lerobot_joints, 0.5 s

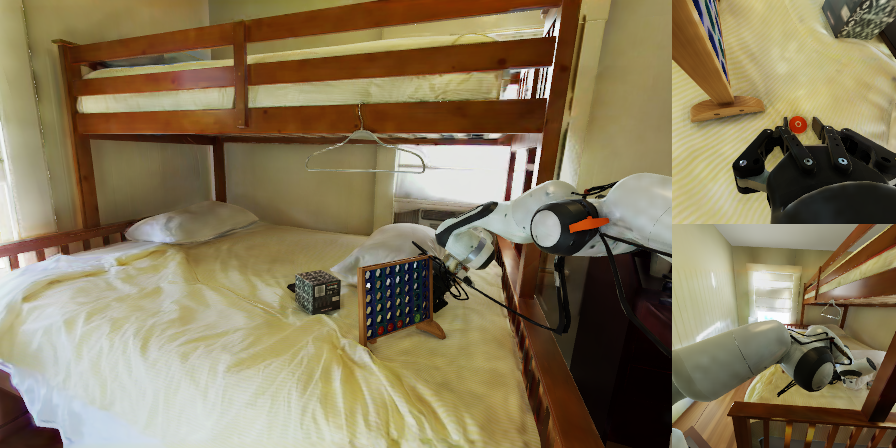R joints -33 70 -1 -54 44 120 55, 723 -316 13, 36 49 -80, 89 -42 15, 47. Camera 161 603 523, 71 -67 -20, -68 -73 2
{"j1.pos": -33.0, "j2.pos": 70.1, "j3.pos": -0.6, "j4.pos": -54.2, "j5.pos": 43.6, "j6.pos": 119.7, "j7.pos": 55.2, "grip.pos": 53}

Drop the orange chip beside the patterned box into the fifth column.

{"j1.pos": -32.9, "j2.pos": 70.4, "j3.pos": -0.8, "j4.pos": -54.0, "j5.pos": 43.3, "j6.pos": 119.7, "j7.pos": 55.5, "grip.pos": 3}
